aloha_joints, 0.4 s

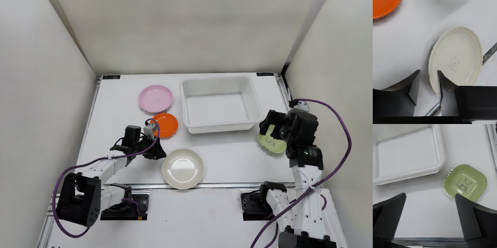R joints -10 42 50 -39 -9 7, 248 -315 246, 86 1 -50, -9 -98 -18, 87. L joints -14 67 24 -10 33 -9, 211 150 61, 37 -66 -65, -40 -75 53, 28. Camera -178 31 967, 52 0 -85, -1 -100 -1
[-0.250, 1.161, 0.426, -0.173, 0.578, -0.164, 0.32, -0.175, 0.728, 0.867, -0.679, -0.161, 0.122, 1.00]

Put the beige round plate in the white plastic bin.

[-0.340, 1.270, 0.298, 0.093, 0.527, -0.264, 0.31, -0.175, 0.728, 0.867, -0.679, -0.161, 0.122, 1.00]
